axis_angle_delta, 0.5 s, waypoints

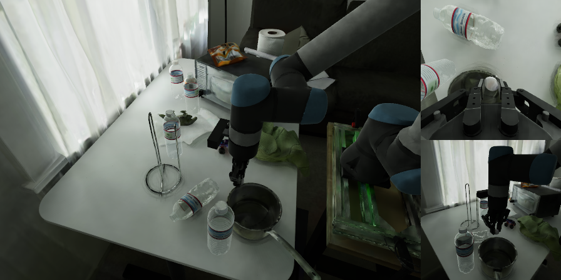R 367 247 135, 0 0 -100, -3 -100 0, 25. Camera 288 693 682, 26 -69 -67, -94 -35 0

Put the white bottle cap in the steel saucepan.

position: -5.4 3.6 -1.4; rotation: -0.01 -0.04 1.00 1.5; gripper: 0.0
